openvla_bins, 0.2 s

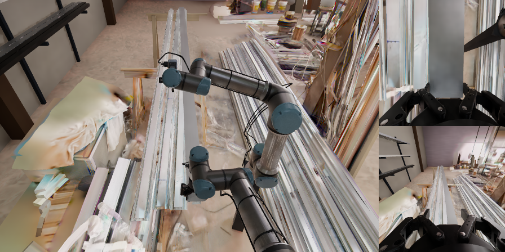R -76 -235 1152, -2 -16 99, 100 0 2, 87. L 32 346 1057, -1 77 64, 100 -2 4, 86. Camera 1912, 1 -75 -66

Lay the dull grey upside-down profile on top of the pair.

128 128 128 128 128 128 254 97 129 127 128 130 129 204
